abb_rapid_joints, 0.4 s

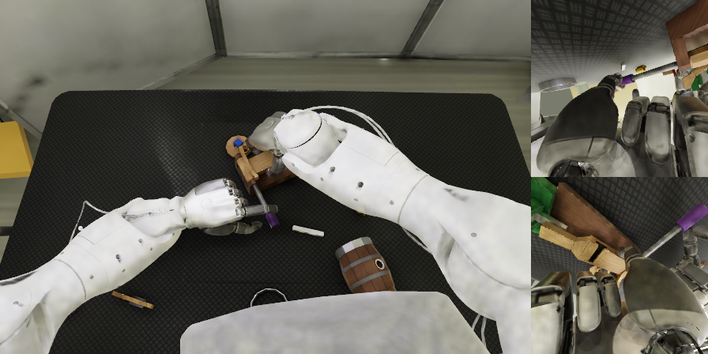R joints 82 -7 -11 52 -105 22 -3, 558 55 51, -1 -1 -100, -89 -45 1, 39, tips -43 -74 200, -40 -119 200, -18 -77 99, 1 -78 93, 19 -85 82. L joints 57 -40 1 66 -115 -53 39, 426 58 63, 16 -75 -65, 40 -55 73, 35, tips -49 76 197, -47 119 198, -21 74 101, -1 77 95, 18 83 84. Camera 176 52 786, 42 0 -91, 1 -100 0
T_ROB_R: MoveAbsJ [82.0,-6.9,-10.9,51.5,-105.2,21.9,-2.7], vmax, fine, tool0;
T_ROB_R: g_MoveTo 38.6;
T_ROB_R: Set_thumb [-43.0,-73.7,200.1];
T_ROB_R: Set_index [-39.6,-119.4,200.2];
T_ROB_R: Set_middle [-18.5,-76.9,99.2];
T_ROB_R: Set_ring [1.3,-78.3,93.2];
T_ROB_R: Set_little [19.1,-84.8,82.0];
T_ROB_L: MoveAbsJ [56.8,-40.1,0.9,66.3,-114.5,-53.2,39.4], vmax, fine, tool0;
T_ROB_L: g_MoveTo 35.4;
T_ROB_L: Set_thumb [-48.8,75.9,197.4];
T_ROB_L: Set_index [-46.8,119.3,198.4];
T_ROB_L: Set_middle [-21.0,74.2,101.4];
T_ROB_L: Set_ring [-1.0,76.8,94.7];
T_ROB_L: Set_little [17.6,82.9,83.6];

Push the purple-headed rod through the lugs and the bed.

T_ROB_R: MoveAbsJ [81.9,-7.1,-10.7,51.9,-104.9,22.1,-3.4], vmax, fine, tool0;
T_ROB_R: g_MoveTo 0.0;
T_ROB_R: Set_thumb [-43.1,-73.7,200.2];
T_ROB_R: Set_index [-39.9,-120.3,200.4];
T_ROB_L: MoveAbsJ [58.3,-41.1,-1.1,67.0,-113.1,-53.9,39.5], vmax, fine, tool0;
T_ROB_L: g_MoveTo 38.6;
T_ROB_L: Set_thumb [-48.6,76.2,197.3];
T_ROB_L: Set_index [-46.7,119.0,198.3];
T_ROB_L: Set_little [17.5,83.1,83.5];
